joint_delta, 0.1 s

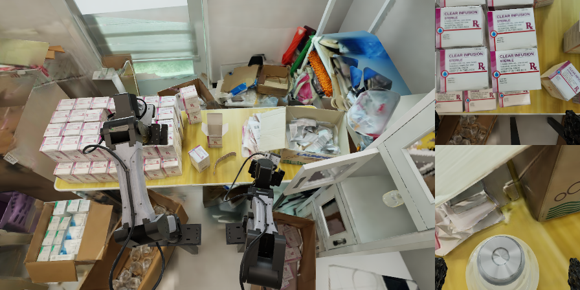R joints -12 53 11 5 12 9, 261 -246 70, 71 -36 -60, -45 -89 0, 93. L joints 11 76 100 -83 5 11, 278 197 322, 50 1 -87, -1 -100 -2, 94. Camera -135 -36 960, 50 1 -87, -2 -100 -2

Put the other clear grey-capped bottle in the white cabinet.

R492575476631481489494
